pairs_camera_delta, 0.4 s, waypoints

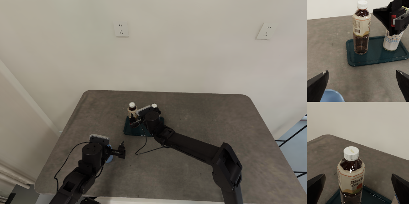R -73 53 798, -47 -43 77, 87 -35 33, 87. L -186 183 681, 20 -31 93, 97 17 -15, 88. Camera 840, 0 -68 -73

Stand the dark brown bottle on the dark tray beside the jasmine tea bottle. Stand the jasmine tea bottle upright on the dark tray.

R: position x=+28 y=+27 z=-15 rotation rx=+0.8 ry=+6.2 rz=+7.2 grip=+1 | L: position x=+1 y=-1 z=+0 rotation rx=-0.7 ry=-0.1 rz=+0.7 grip=+1
